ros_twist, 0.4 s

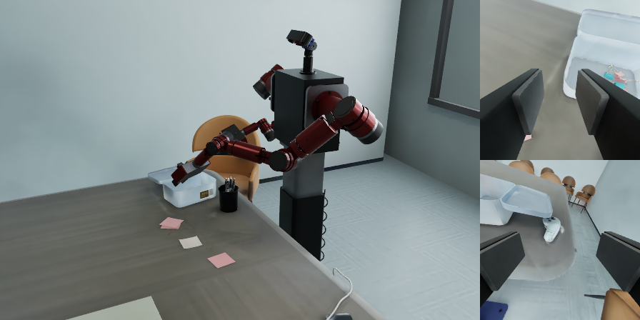R 284 -429 139, 92 0 -38, 11 -96 27, 78. L 577 -28 143, 39 -61 -69, -84 -55 2, 31. Camera 939 1740 890, -32 -88 -34, -94 34 0

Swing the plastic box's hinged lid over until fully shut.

right_twist: {linear: {x: 0.000, y: 0.000, z: 0.000}, angular: {x: 0.00, y: 0.00, z: 0.00}}
right_gripper: {position: 0.078}
left_twist: {linear: {x: 0.109, y: 0.156, z: 0.015}, angular: {x: -0.02, y: -0.03, z: 0.30}}
left_gripper: {position: 0.030}
